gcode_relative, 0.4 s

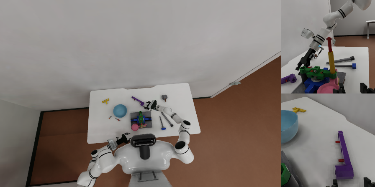R 451 -73 44, 43 57 -70, 81 -59 1, 56. L 134 120 158, 40 -86 -31, -92 -39 -11, 37. Camera 74 11 1396, 36 -2 -93, -10 -100 -1

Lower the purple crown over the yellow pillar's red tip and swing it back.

T1 G91 G1 X8.3 Y12.8 Z-10.0 A0.0 B0.1 C0.2 S56.2
T2 G91 G1 X0.0 Y0.0 Z0.0 A0.0 B0.0 C0.0 S38.4
